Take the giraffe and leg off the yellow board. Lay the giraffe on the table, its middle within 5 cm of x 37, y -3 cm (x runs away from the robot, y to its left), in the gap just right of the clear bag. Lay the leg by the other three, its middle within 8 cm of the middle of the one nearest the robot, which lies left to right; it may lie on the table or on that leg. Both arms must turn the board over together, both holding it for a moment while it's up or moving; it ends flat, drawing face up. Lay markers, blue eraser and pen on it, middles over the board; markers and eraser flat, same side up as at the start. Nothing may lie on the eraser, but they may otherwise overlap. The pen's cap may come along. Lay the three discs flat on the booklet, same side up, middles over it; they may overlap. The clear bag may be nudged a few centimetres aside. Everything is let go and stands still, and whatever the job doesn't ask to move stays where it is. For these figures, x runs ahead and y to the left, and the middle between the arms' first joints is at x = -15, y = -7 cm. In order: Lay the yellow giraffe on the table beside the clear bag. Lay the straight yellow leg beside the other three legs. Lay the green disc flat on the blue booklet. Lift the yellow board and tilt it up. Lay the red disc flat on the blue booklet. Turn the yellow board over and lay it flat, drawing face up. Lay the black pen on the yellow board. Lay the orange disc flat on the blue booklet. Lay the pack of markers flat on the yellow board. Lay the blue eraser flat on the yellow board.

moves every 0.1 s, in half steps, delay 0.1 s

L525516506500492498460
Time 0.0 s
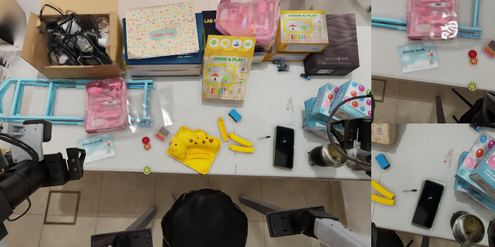C575 R601620279492588547599502514098 L427621260494589546599501511098

L549532512500482496460
L567542513500474494477
L542522503504472496495
L538516501506466498500
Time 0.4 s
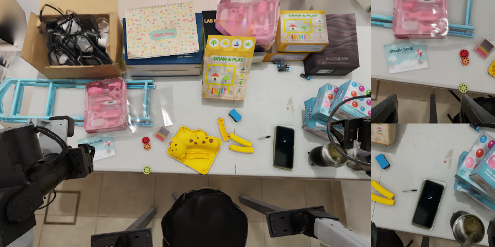C575 R601620279492588547599502514098 L436628264495590543599499513056

L544520505506464498500
L561532507506464496500
L536522503506468498500
L535522505506464498500
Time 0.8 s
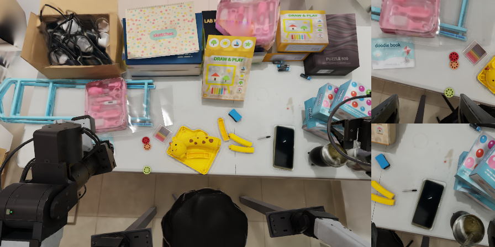C575 R601620279492588547599502514098 L446633265492590543597498523055

L541526511506462498500
L557536514504462496500
L535532511502468496500
L535534513502466498500
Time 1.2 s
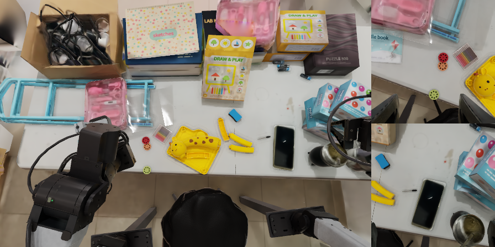C575 R601620279492588547599502514098 L456638267489590543594495535055

L543534515504464498500
L560542518504464498500
L539534513504468498500
L537532513504468498500
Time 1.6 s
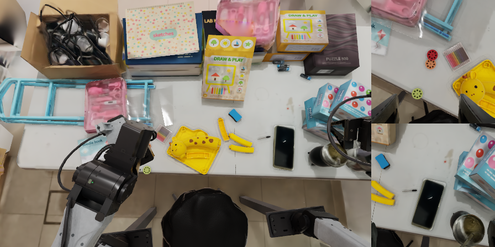C575 R601620279492588547599502514098 L465644269485590540589494546055

L545532517506466498500
L562540521506466496500
L544524519508470497500
L544516521510468495500
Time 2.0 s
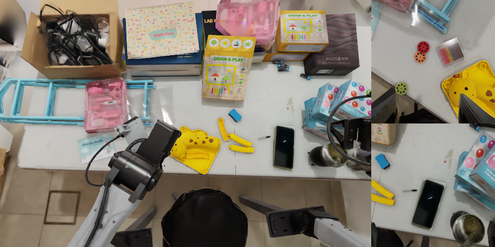C575 R601620279492588547599502514098 L474652270481591536582495557055

L554512528514468495500
L568524529512466493500
L550516522510472495500
L550514524512470495500
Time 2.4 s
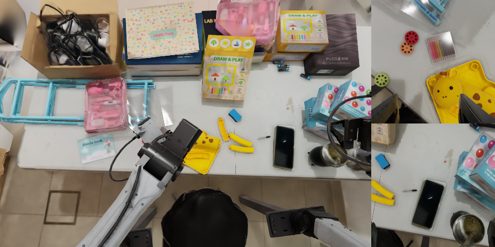C575 R601620279492588547599502514098 L483658272477591534575494566055

L556514530512470493500
L570526529510468495500
L550520520508474495500
L550520518510472495500
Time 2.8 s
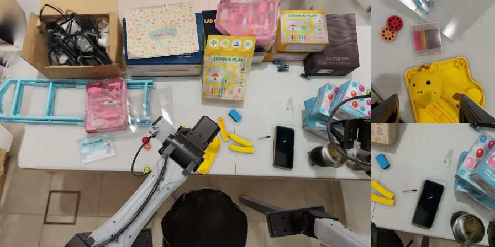C575 R601620279492588547599502514098 L492664275476591532566491575055

L556518522510470495500
L566526525510470495500
L552524518508476497500
L541518515508478497500
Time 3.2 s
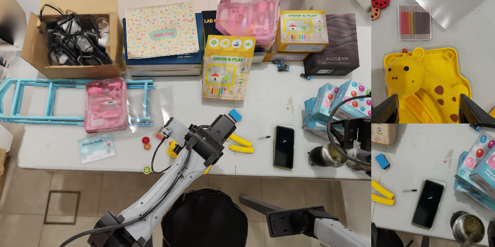C575 R601620279492588547599502514098 L502670278474592530556489582055

L537508515508478497500
L537510517508480497500
L533512514506484498500
L527510510506486498500
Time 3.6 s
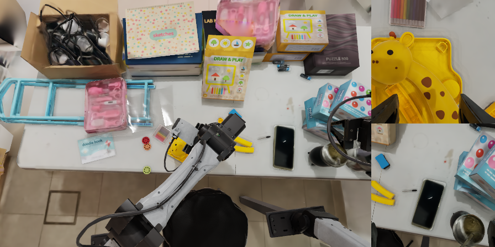C575 R601620279492588547599502514098 L507673279472592529548488587055

L525506508506488498500
L523504506504490500500
L523506506504492500500
L523506506504492500500
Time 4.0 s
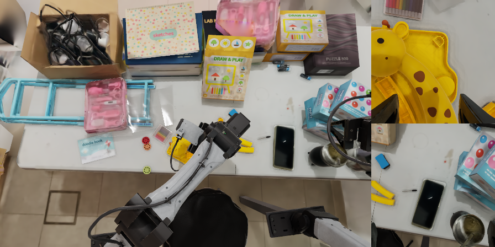C575 R601620279492588547599502514098 L510675280472592528544486589055

L521506506504492500500
L516502505504494500500
L510500503
L506498504
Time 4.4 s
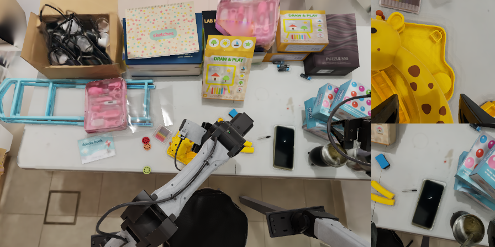C575 R601620279492588547599502514098 L513676281471592528541486590055

L506496504
L506496504
L506498504
L504500502
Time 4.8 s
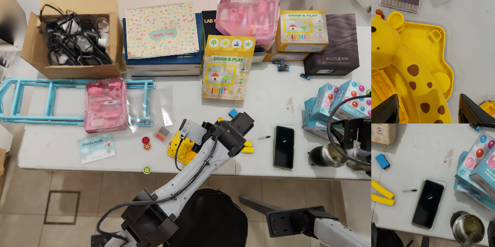C575 R601620279492588547599502514098 L513676281471592528540485590055

hold
hold
hold
hold
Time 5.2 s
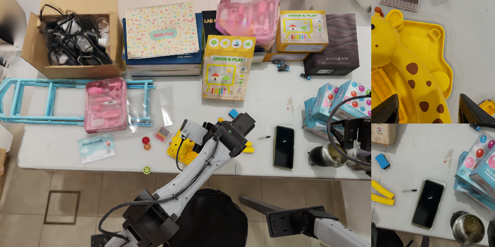C575 R601620279492588547599502514098 L513676281471591528540485590055

hold
hold
L496526496487500509500
L494548494477500516500
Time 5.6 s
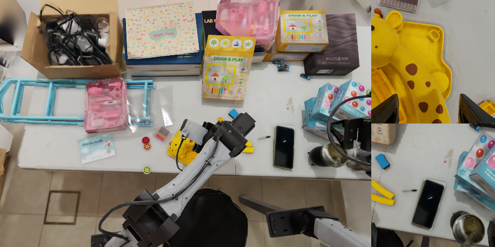C575 R601620279492588547599502514098 L513676281470591528540486590055

L496556496477500516500
L498554498486500507500
L500540500
L500530500
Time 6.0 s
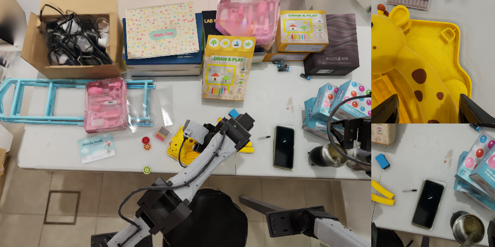C575 R601620279492588547599502514098 L513684281462590520541498591055

L494532494
L491530493494500498500
L493528492494500498500
L491526491492500501500
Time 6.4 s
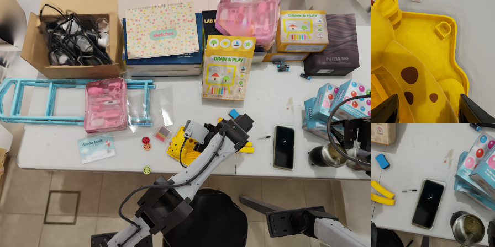C575 R601620279492588547599502514098 L513688281463590521541496591055

L494524494494500500500
L496528496494500498500
L494532496494500500500
L492530495492500501500
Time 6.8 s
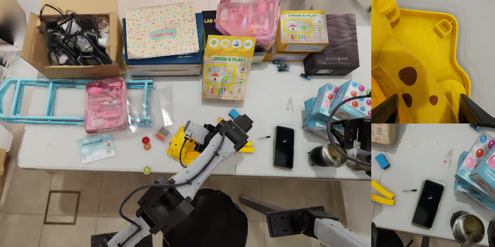C575 R601620279492588547599502514098 L514689282463591521541495591055

L491524493492500501500
L491520493492500501500
L491518493492500501500
L491518493492500501500
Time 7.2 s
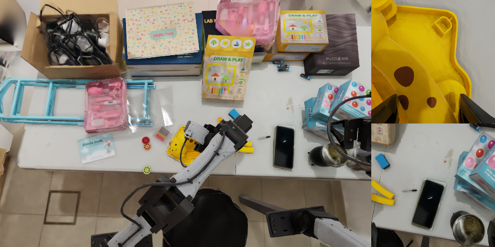C575 R601620279492588547599502514098 L514690282463590521541496591055

L493516492494500500500
L495514492494500498500
L498508494
L498504496
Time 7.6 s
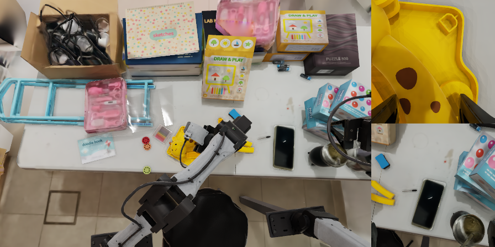C575 R601620279492588547599502514098 L513692281463591519541498591055

hold
hold
L498496502
L498496502
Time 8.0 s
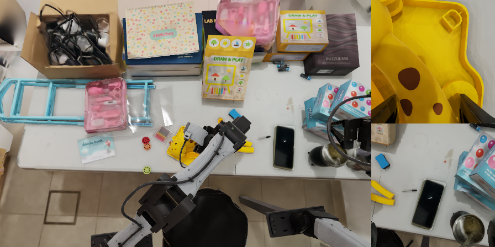C575 R601620279492588547599502514098 L513693280463591518541499591055

L498496502
L500496502
L500494502
L502494502
L502494502
L502494502502500500466
L502494502502500500466
L502494502502500500482
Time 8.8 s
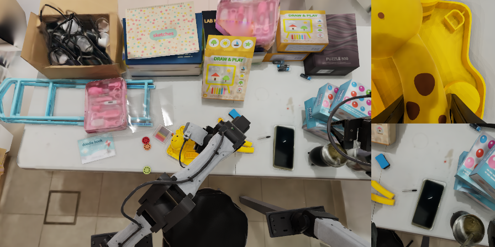C575 R601620279492588547599502514098 L513693280463591518541499591038

L500494502502500500484
L500496502502500500484
L500496502502500500484
L502484504
L504472506
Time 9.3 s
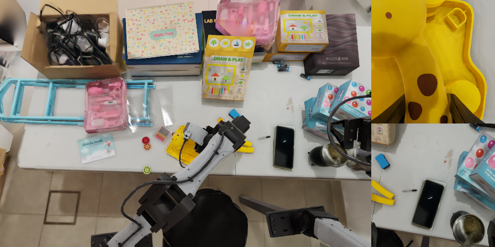C575 R601620279492588547599502514098 L513693280463591517541499591037

L507454508504500498490
L511446511508500495490
L507450508508516495490
L505448508512532493490
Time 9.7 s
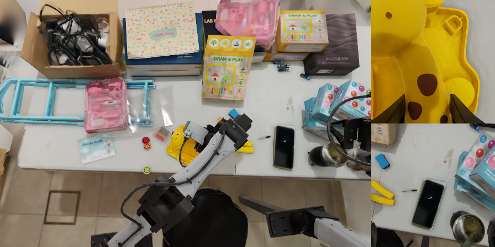C575 R601620279492588547599502514098 L513689280463591517541500591037

L497450512512544495490
L489450517508552501490
L488462525506556506490
L484476529505558508490
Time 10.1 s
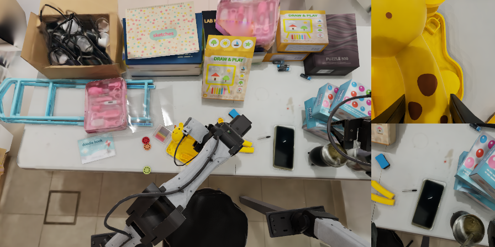C575 R601620279492588547599502514098 L514684282472592528558493581037

L479482534503558510490
L477480536503558512490
L479478538503558510490
L483478535503558510490
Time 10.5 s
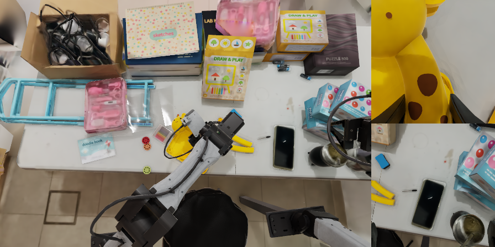C575 R601620279492588547599502514098 L512685288479591536577493563037

L484478533501560508490
L490480531500560506490
L492482531500560506490
L492482531500560504490
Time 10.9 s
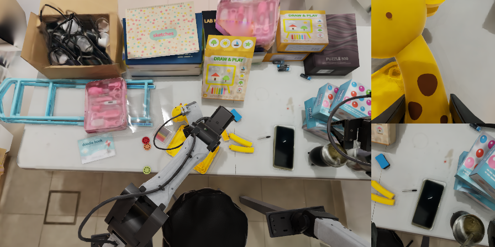C575 R601620279492588547599502514098 L509685294487590542591495540037

L494482529500562504490
L494480529500562504490
L498480530502562502490
L500480530502562502490
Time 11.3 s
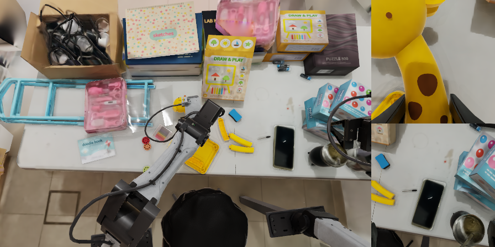C575 R601620279492588547599502514098 L507686300496590543599497514037

L500480528502562502490
L502480530504562500490
L504480532504562500490
L507482534504564500490
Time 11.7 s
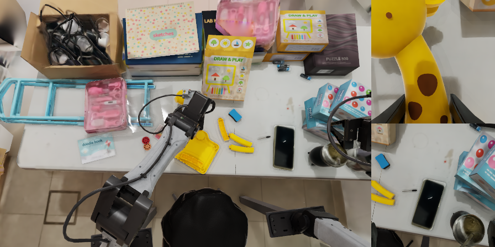C575 R601620279492588547599502514098 L505686305507590542599499487037

L509482537506564498490
L513482543506564498490
L513494541504564498490
L513506539502564500490
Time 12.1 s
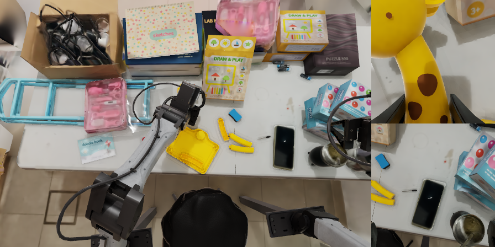C575 R601620279492588547599502514098 L503682311517590541592500461037

L513524537500556498490
L515532537502546498490
L517534533502538496490
L518528523500530496490
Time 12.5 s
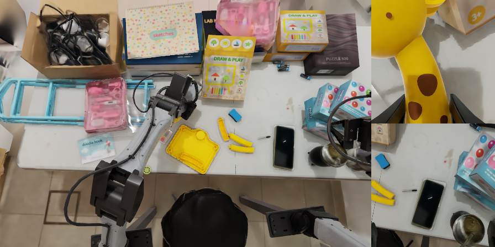C575 R601620279492588547599502514098 L502686317524590536581502441037

L517522519502520494490
L515518515502514494490
L515518515501508492490
L513518517501506492490
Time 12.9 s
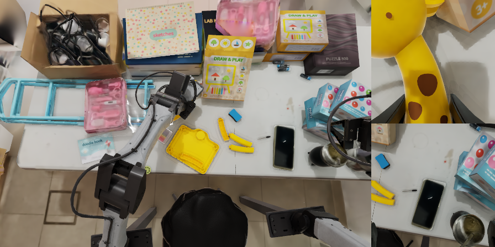C575 R601620279492588547599502514098 L502690318526591533575502434037

L513520517501506492490
L513518517502504494490
L513516517504504494490
L513510515504504494490
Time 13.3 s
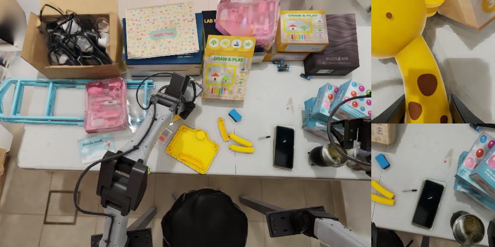C575 R601620279492588547599502514098 L502693319527591532575501434037

L513506511502504494490
L511506509502504494490
L511506509502504494490
L511506509500504494490
L511506507500504494490
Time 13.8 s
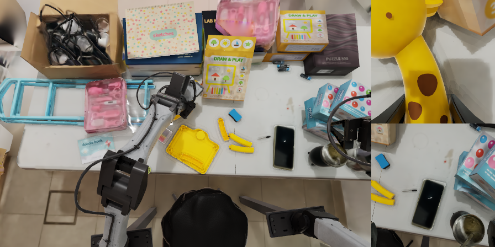C575 R601620279492588547599502514098 L502694320527590533575502434037

L511504507500504494490
L506500506
L506496506
L502496504
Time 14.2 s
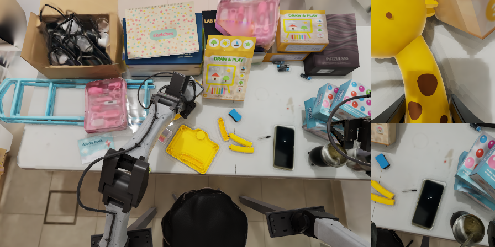C575 R601620279492588547599502514098 L503695320530590532574500433037

hold
hold
hold
hold
R500500500500500500460 L500500500500500502519
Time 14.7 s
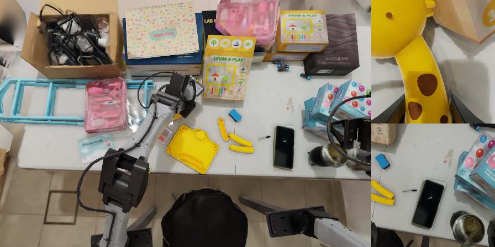C575 R601620279492588547599502514098 L504694321531590532573499432037

R500500500500500500460 L500500500500500500519
R500500500500500500466 L500502500500500500514
R500500500500500500484 L498506496
R500500500500500500493 L498506496
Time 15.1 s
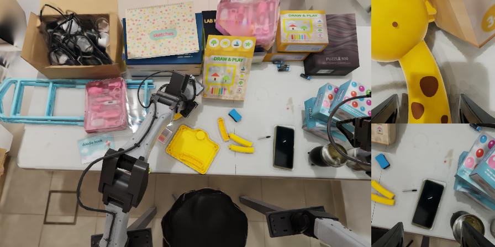C575 R601620279492588547599502514048 L504694321531589533573500432055

L498506496
L498506496
L498506496
R476518498500488500500 L498496496
R451536494498478498500 L500488498500498502500
R435546489498470498500 L500480500
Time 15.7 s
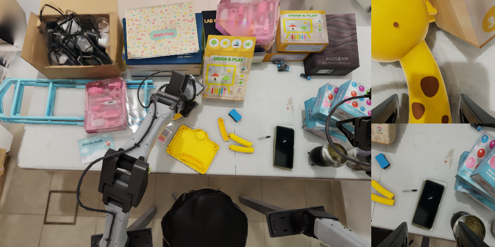C575 R600622280490588546599502517044 L504694321531589533573500432055

R431544485502468496500 L502464504502500500500
R431542483502466496500 L503446508
R433542483502466496500 L505436512508500497500
R435544485502468496500 L500422502504496502500
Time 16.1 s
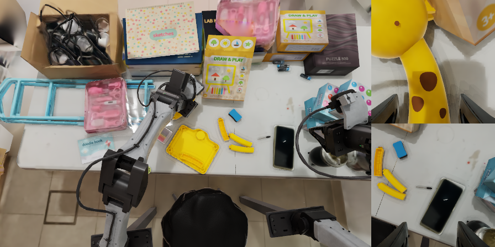C575 R588631278483589542594502534044 L504692321530590531573499432055

R435546485502468496500 L493406490496492504500
R437544483502468496500 L491390491498490506500
R437544485502466496500 L482410479502488506500
R435544485502466496500 L471442456500486506500
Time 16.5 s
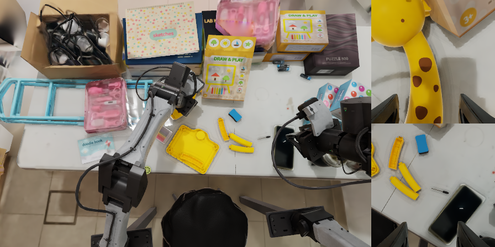C575 R576639276477590537586501551044 L502684318527593525574497433055

R435544485502466496500 L461462433497484508500
R435548485500466496500 L454468427497484508500
R433554487498466494500 L452472429497484508500
R433558487496466494500 L452474429497484508500
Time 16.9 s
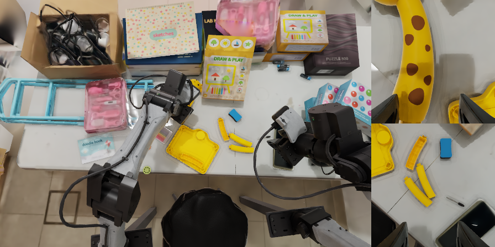C575 R565646275471590533575500566044 L497683307522595521577496437055

R433558487496466494500 L450478430497484510500
R433556487498464496500 L448480430497484510500
R431556485498464496500 L449480432499484510500
R431556483496464496500 L449482432499484508500
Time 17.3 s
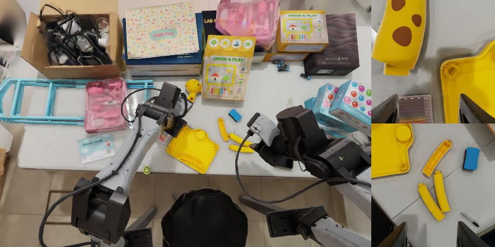C575 R554655274468591527562498579044 L490684294517597515580495441055

R428558481494462496500 L446484430497484510500
R430556481496462498500 L448486430497484510500
R428558479496462498500 L448488428497486510500
R428558479496462498500 L446490426495486510500
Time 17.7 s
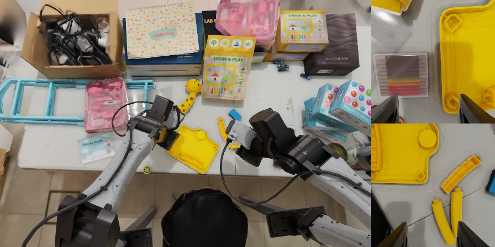C575 R542664273466592520546498589044 L483685282513599510583495445055

R430558479494462498500 L446490428495486510500
R430554481494462498500 L446492426495484512500
R427548484496462500500 L448494424495484512500
R423536490500462502500 L450496426495486512500
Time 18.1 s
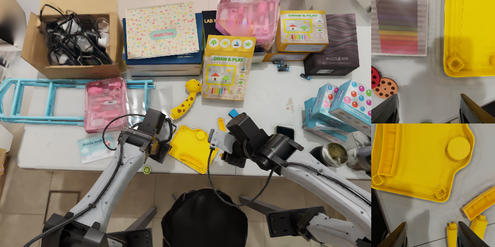C575 R533676270466594509529501596044 L476686271509599505586495449055

R436516497502472506500 L460494447497488510500
R444508498502476506500 L464492455499490508500
R448506500502478506500 L467494458499490508500
R448508500502478506500 L469494458499490508500
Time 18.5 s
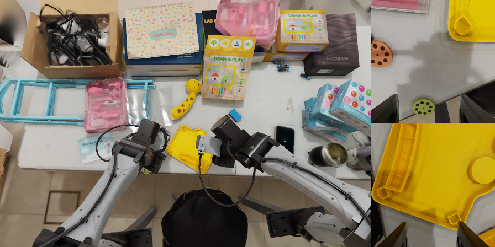C575 R525682268466594504516502599044 L471687263506600502588496452055

R454508498500480506500 L471492464499492508500
R458504499500484506500 L473492468499492508500
R460500501500486506500 L476492472501492508500
R462498501500488506500 L478492474501492508500
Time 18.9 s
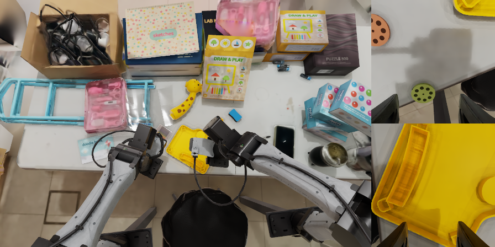C575 R521685268467594500509503600044 L468687258504600499589496454055

R464498501500488506500 L478492474501492508500
R466500499500488506500 L478492476501492508500
R468500498500488506500 L478494476501494508500
R472496500500490506500 L481492481502494506500
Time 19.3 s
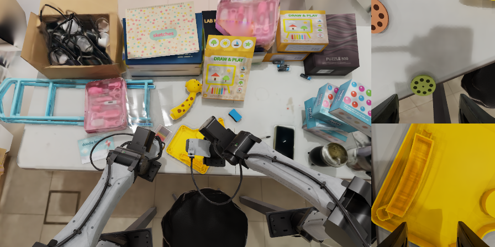C575 R518686268467594499505503600044 L467688256503600498589496455055

R474492502502492506500 L485492485502494506500
R476490504503494508500 L487490487502496506500
R478490502502496506500 L487490489502496506500
R480492502500496506500 L487490489502496506500
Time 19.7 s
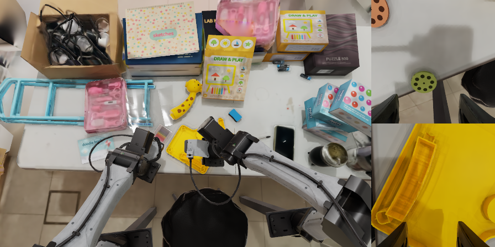C575 R517687268467594498503503600044 L466688255503600498590497456055

R482492501500496506500 L487490489502496506500
R484494501 L491492493502496504500
R490496501 L494496494
R494498498 L496500496
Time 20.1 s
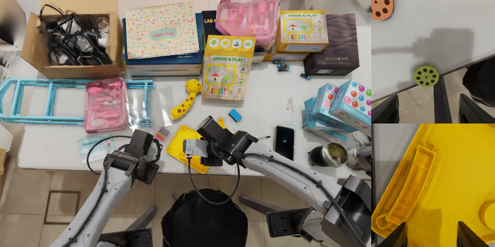C575 R516686268465594498501502600044 L465687254501600499590499457055

hold
hold
hold
hold
R492500495500516500486
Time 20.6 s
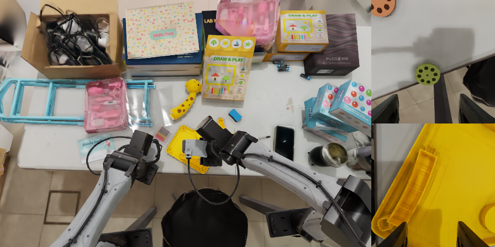C575 R515686268464593498501502600044 L464687253500600499590499457055

R481500489500532500486
R489502489500530496493
R499506490498538494500
R504508496500540494500
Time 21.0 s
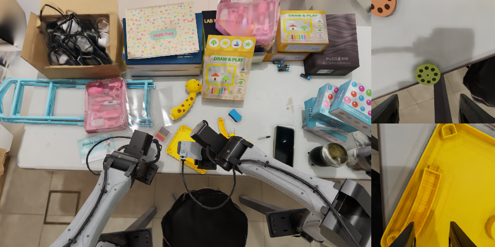C575 R510685266462592501508502600031 L464687253500600499591499458055

R504508496500542494500
R512510495499532492500
R516510497499532492500
R514510497501532492500
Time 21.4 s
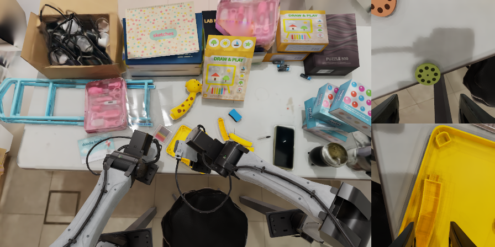C575 R507685264462592506522503598031 L464687253500600499591499458055

R510510493501536492500
R510510493502534494500
R514510499502528494500
R520510504502520494500
